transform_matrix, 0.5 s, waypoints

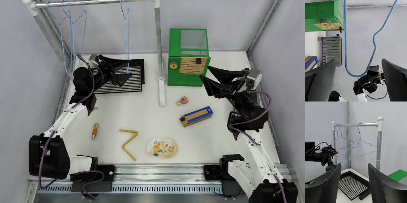R 252 -178 431, 53 64 56, 78 -63 -1, 45. L 366 124 328, 71 -71 -1, -1 -2 100, 84. Camera -174 -13 980, 50 4 -87, 0 -100 -4
right matrix: -0.349 0.776 0.525 0.252 -0.440 -0.630 0.640 -0.178 0.828 -0.008 0.561 0.431; gripper: 0.045
left matrix: 0.705 -0.011 0.709 0.366 0.709 -0.020 -0.705 0.124 0.022 1.000 -0.007 0.328; gripper: 0.084

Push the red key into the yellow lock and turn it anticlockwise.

right matrix: -0.353 0.777 0.521 0.252 -0.439 -0.629 0.641 -0.178 0.826 -0.003 0.563 0.432; gripper: 0.046
left matrix: 0.714 -0.015 0.700 0.320 0.700 -0.017 -0.714 0.139 0.023 1.000 -0.001 0.289
